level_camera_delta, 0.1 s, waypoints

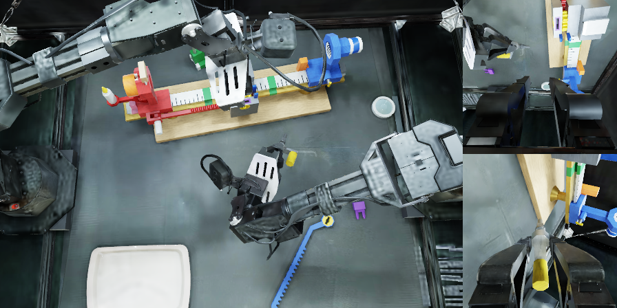R 102 797 231, 35 48 81, 6 -87 49, 20. L 23 607 300, 39 92 4, -9 -1 100, 20. Camera 885, 0 96 27, 100 0 0

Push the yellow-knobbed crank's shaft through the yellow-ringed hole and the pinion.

R494499510522499520480 L500500500500499501500
